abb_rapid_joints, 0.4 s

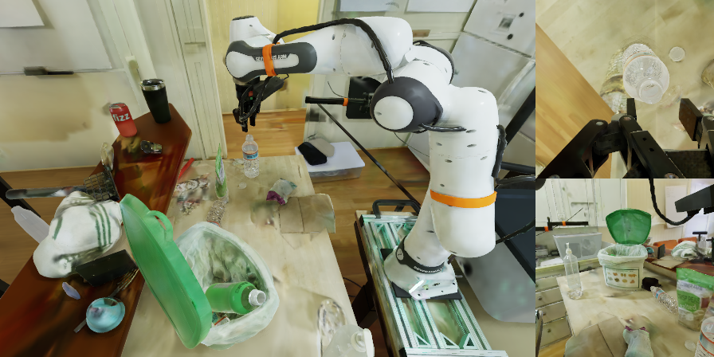R joints -18 23 -22 -82 9 104 -11, 552 -392 241, 0 0 -100, 50 86 0, 46. Camera 455 408 727, 2 -73 -68, -100 -3 0
MoveAbsJ [-18.1,23.2,-21.9,-81.7,8.8,103.9,-10.5], vmax, fine, tool0;
g_MoveTo 46.4;

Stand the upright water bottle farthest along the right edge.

MoveAbsJ [-18.0,23.6,-21.8,-84.8,9.2,106.9,-10.9], vmax, fine, tool0;
g_MoveTo 46.9;
